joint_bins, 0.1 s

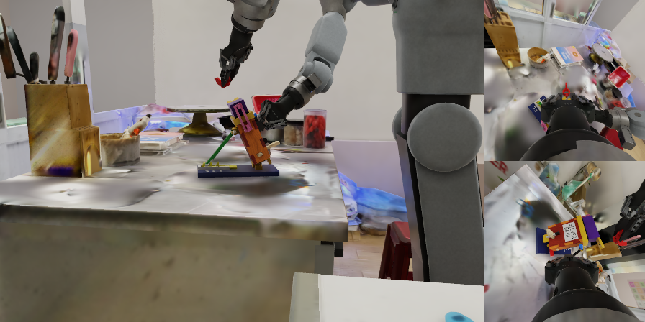R joints -151 -37 62 116 19 -8 25, 445 -93 88, 60 61 -52, 65 1 76, 0. L joints 133 54 -82 -110 -146 13 -20, 498 -53 232, 37 -56 -74, -47 -80 37, 24. Camera 256 1110 236, 17 -97 -18, -99 -17 0

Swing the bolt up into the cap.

132 129 125 127 128 131 126 0 128 128 128 128 128 128 128 0
